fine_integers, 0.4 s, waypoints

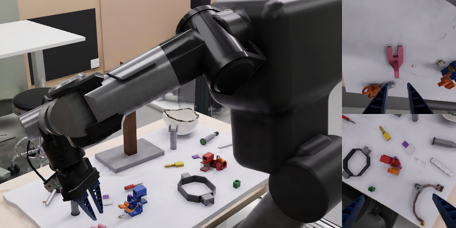R 257 -257 224, 20 33 -92, 43 -88 -22, 101. L 282 310 65, -32 -17 -93, 37 -93 5, 27. Camera -554 884 768, 65 -65 -40, -71 -70 0
25656,-25722,22423,-27681,-5905,-3851,10100,28170,30972,6476,29275,5481,-5426,2664

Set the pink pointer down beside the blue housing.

25652,-25728,22417,-27677,-5886,-3848,10100,28352,31390,6235,29515,5985,-5780,2583
